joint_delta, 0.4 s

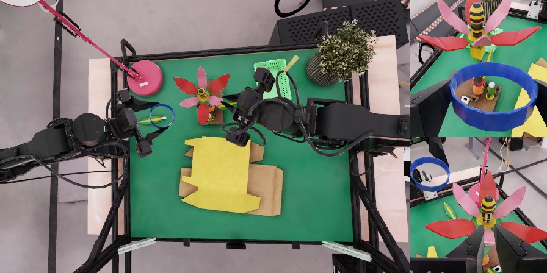R joints -7 93 89 -26 16 9, 110 12 321, 38 79 -48, 90 -43 1, 9. L joints 14 47 51 -36 -7 -4, 83 194 284, 31 -79 -52, -93 -37 1, 67. Camera 0 1 854, 4 12 -99, -2 -99 -12

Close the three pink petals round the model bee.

R535449354625568522491 L500500500500500500460
